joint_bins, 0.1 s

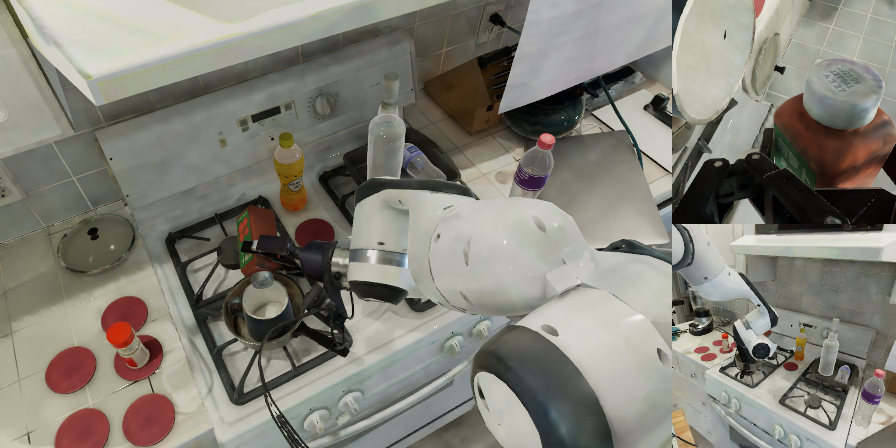R joints 10 6 8 -138 120 129 -74, 540 310 189, 45 85 -26, -13 35 93, 71. Camera -4 260 959, 60 -11 -79, -18 -98 0

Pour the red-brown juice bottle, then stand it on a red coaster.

128 128 128 128 128 128 128 93
